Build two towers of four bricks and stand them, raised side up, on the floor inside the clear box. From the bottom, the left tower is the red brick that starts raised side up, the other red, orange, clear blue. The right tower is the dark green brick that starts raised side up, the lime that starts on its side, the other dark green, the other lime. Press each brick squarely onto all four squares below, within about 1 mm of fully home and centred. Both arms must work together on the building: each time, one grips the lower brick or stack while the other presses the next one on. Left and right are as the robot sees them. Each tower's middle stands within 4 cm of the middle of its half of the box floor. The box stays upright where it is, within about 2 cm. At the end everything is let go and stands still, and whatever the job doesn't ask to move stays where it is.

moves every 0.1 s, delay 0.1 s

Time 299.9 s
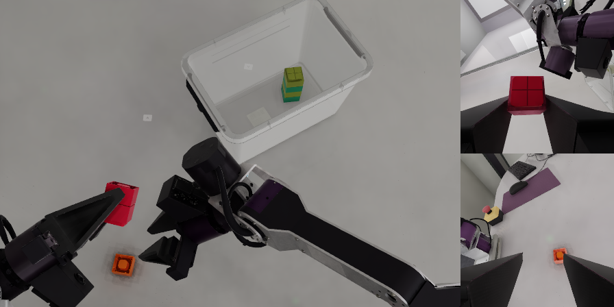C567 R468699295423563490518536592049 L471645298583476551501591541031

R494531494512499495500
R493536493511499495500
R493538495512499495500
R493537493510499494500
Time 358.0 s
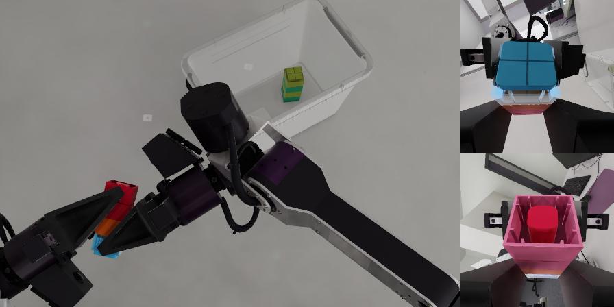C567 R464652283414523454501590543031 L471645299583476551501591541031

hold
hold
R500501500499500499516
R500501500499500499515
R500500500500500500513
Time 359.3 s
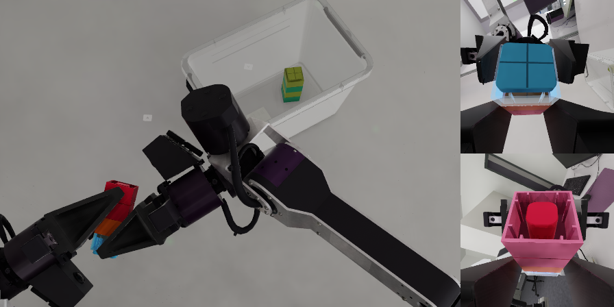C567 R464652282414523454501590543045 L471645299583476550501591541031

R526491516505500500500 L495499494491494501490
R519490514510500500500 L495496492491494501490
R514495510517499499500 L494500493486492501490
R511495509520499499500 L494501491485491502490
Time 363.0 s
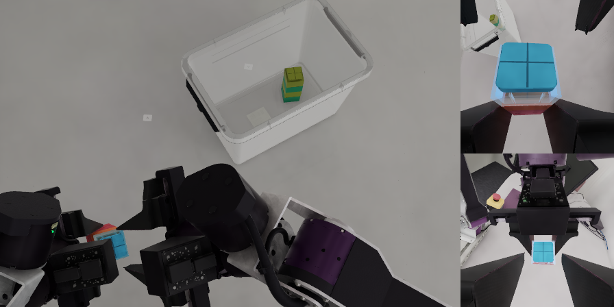C567 R470650282420558515483454587045 L461668291528583549519545413031

R488512504
R489511504
R491510503
R491510503
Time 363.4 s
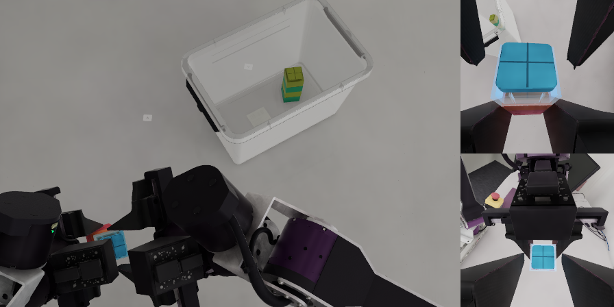C567 R467651283420558515483454587045 L461668291528583549519545413031

R491510503
R491511504
R493510503499500498460
R495508503499500498460
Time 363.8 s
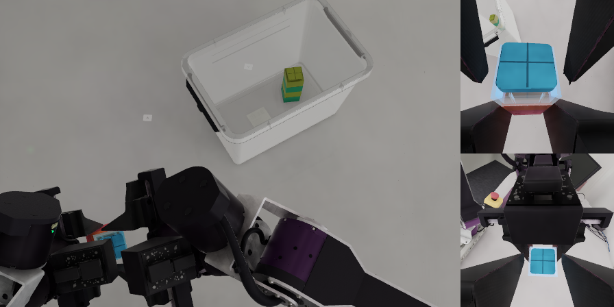C567 R466653283420558515483453587038 L461668291528583549519545413031

R496507502499500499468
R496506502499500499470
R496506502499500499470
R496506502499500499470
R496507502
R496507502
R496507502
R496507502
R496507502
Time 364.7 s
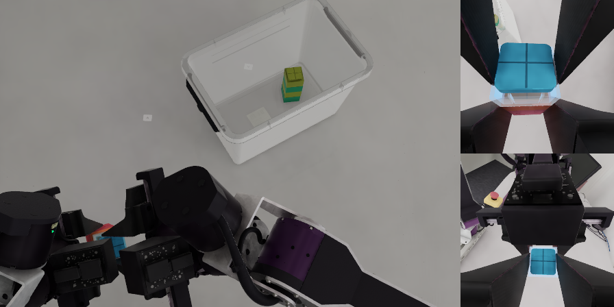C567 R465653283420558515483453587031 L460668291527583549519545413031

R497506502
R497506502
R497507502
R497507502499500499514
R497507502499500499510
R497505502500500499508
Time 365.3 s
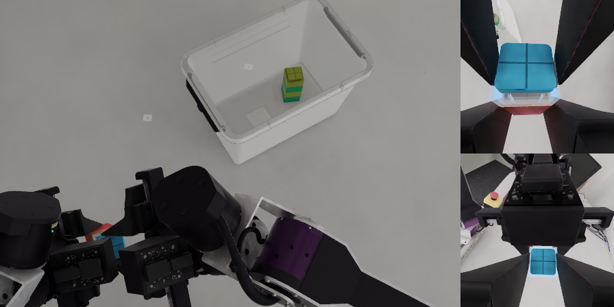C567 R465653283420558515483453587031 L460668291527583549520545413031

R498506501
R498506501
R498506501
R497506502
R497507503
R497505502
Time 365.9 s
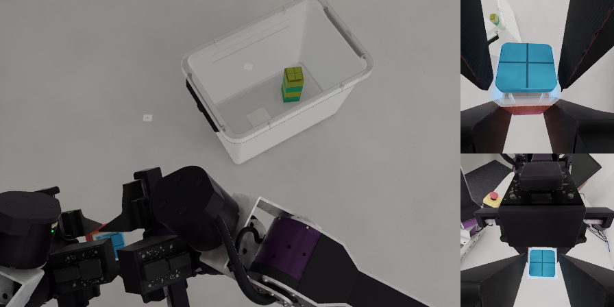C567 R464654284420558515483453587040 L460668291527583549520545413031

R498503502
R499503501
R499502501
R499502501
R499502501
R499503501
R499503501
R499502501
R499502501
R499502501
R499503501
R499503501
R499502501
R499502501
R499503501
R499503501
R499502501
R499502501
R499503501
R499502501
R499502501
R499503501
R499503501
R499503501
R499502501499501499460
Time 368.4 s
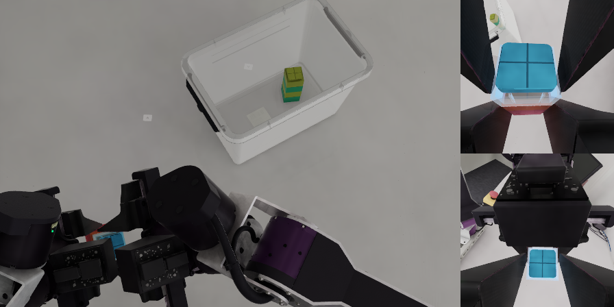C567 R464654284420558515482453587040 L460668291527583549520545413031

R499502501499501499460
R499502501500500499470
R499502501500500500470
R499502501500500500470
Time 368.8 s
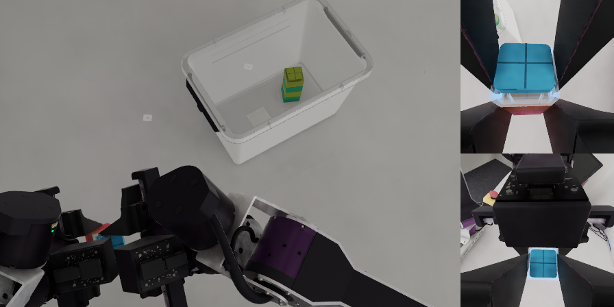C567 R464654284420559515482453587031 L460668291527583549520545413031

R499502501
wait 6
L501500500500500499514
L501500500500501499514
L501500500500501500512
hold
R502498499
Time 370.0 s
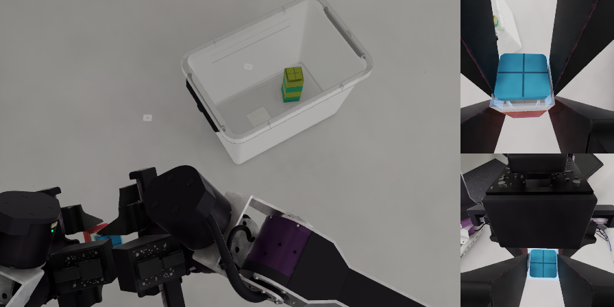C567 R463655284421559515482454587031 L461668291528583548519544412043

R502498499
R502497499
R502497499 L494487493500499500507
R501497499 L490475486500499500507
R501497499 L490468484
R509498513499504501490 L490467484
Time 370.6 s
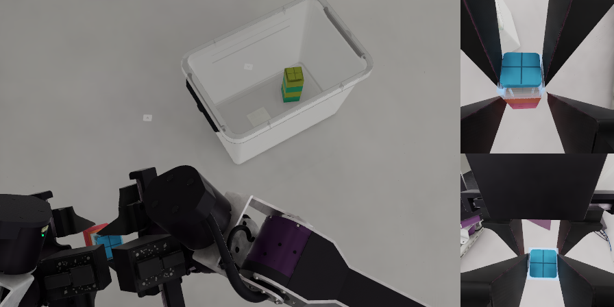C567 R463655284421559515482454587031 L459663287527584547519543412050

R516500526497508501490 L490468484
R521501533497510501490 L490470485
R522499533497510502490 L494481491
R522499533497510503490 L498493498
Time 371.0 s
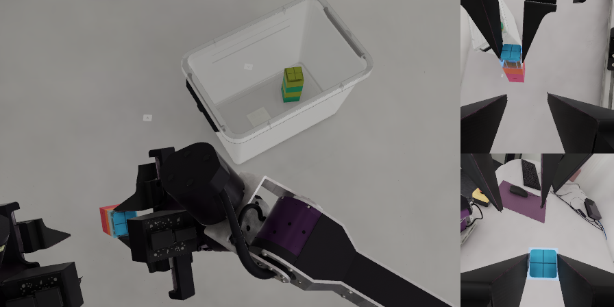C567 R468657293422560520490457590031 L455652281528583549519545413050

R522498535498510503490
R516497523499507502490
R515497523498507502490
R517498527497508502490
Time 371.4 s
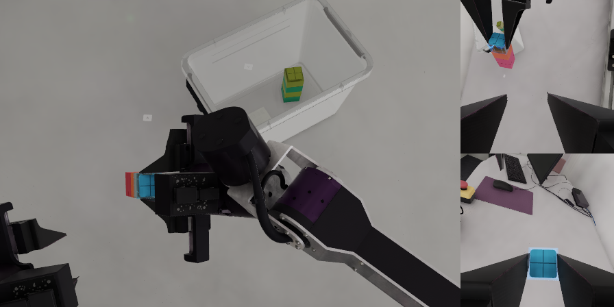C567 R474658304424559527500459591031 L455651281528582550520546413050

R522499535497510502490
R515500525498507501490
R514500525498507501490
R516500529498508502490
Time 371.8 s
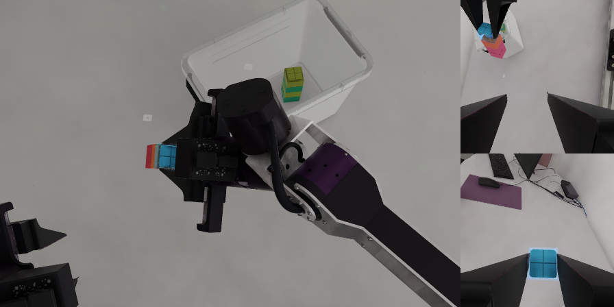C567 R480658314426559533511463592031 L455651281528583549520545413050

R520501536497511502490
R514501525498507501490
R514500524498507501490
R517500528498508502490
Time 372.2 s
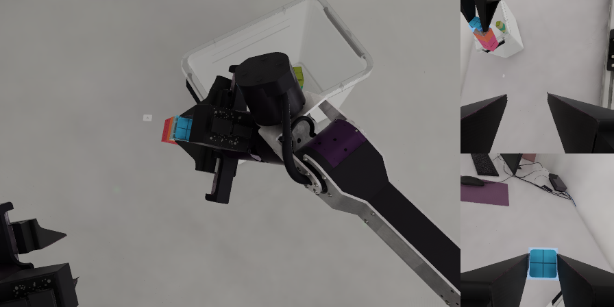C567 R485659325429559538521466592031 L455651281528583549520545413050

R521500536497510502490
R514501525498507501490
R514501524498507501490
R517500528497508502490
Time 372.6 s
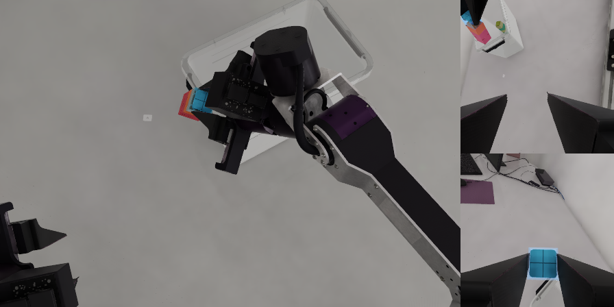C567 R490660335432559544531469590031 L455651281528583549520545413050

R521501536497510502490
R515501526498507501490
R514502524498507501490
R517501528497509501490
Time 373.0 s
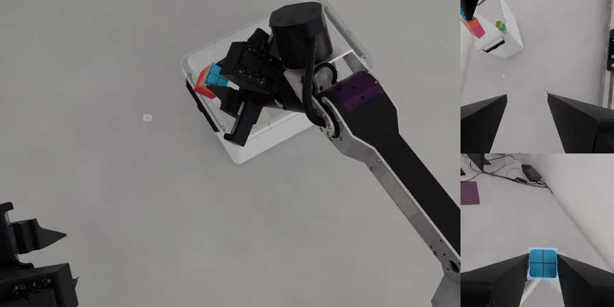C567 R496661346436560548540473587031 L455651281528583549520545413050

R521501536497510502490
R516501526499507501490
R515503526498507501490
R516503527498508501490
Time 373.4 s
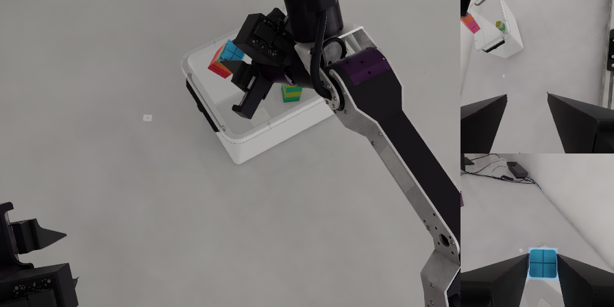C567 R501662356440561552549477584031 L455651281528583549520545413050

R518503531498509501490
R517505526498508501490
R512506520499506501490
R510507515499504500490
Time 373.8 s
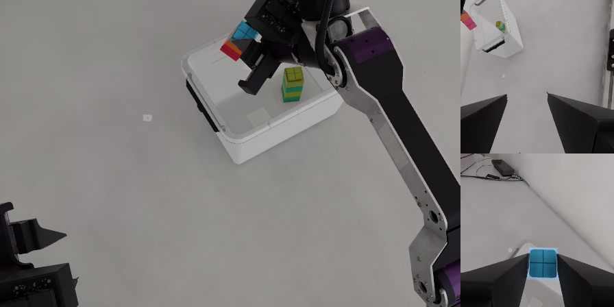C567 R506664365444561556557480580031 L455651281528583549520545413050

R508506512499503500490
R507505510499503501490
R506504508
R506503507500502500490
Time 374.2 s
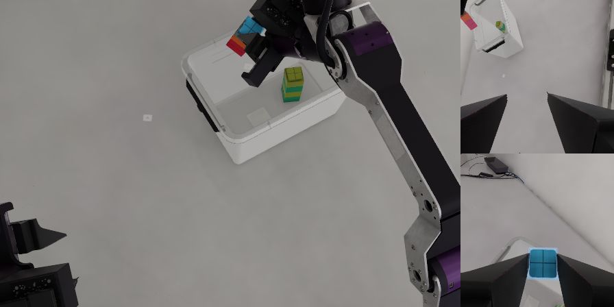C567 R508667369446562557560481578031 L455651281528583549520545413050

R506502507
R505501507500502500490
R505501508500503501490
R504500505
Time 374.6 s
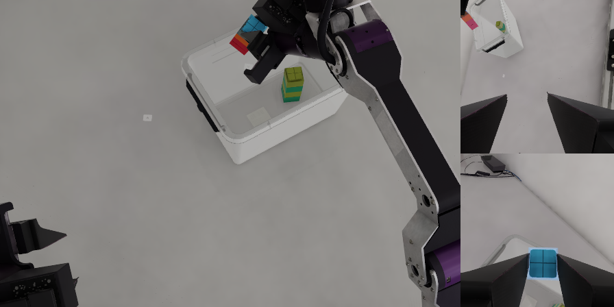C567 R509668371447563557561482577031 L455651281528583549520545413050

R503499503
R503497502
R503498501
R503498501
R503498501
R502498501
R502498501
R502498501
R502498500
R502498500
R502498501
R502497501
R502497501
R502498500
R502498500
R502498501
R502497501
R502497500
R502498500
R502498500
R502497500
R502497501
R502497501
R502498500
R500513499497501498490
R498528499493501497490
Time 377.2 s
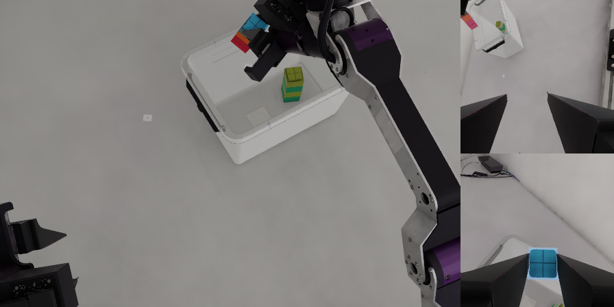C567 R510669373448563558562482576031 L455651281528583549520545413050

R496533498491501497490
R497539499490500496490
R496540499491500496490
R497538500492500496490
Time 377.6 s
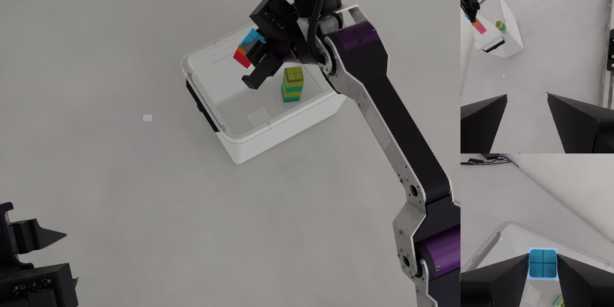C567 R510680373452570552563487576031 L455651281528583549520545413050

R497538500492499497490
R497541500492499497490
R498540500492500497490
R498539498492500497490
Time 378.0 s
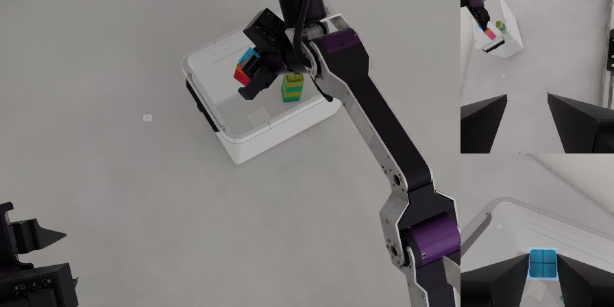C567 R510693373454576546563491577031 L455651281528583549520545413050

R498540496491499497490
R497538495491499497490
R498539493490499496490
R499538492490499494490
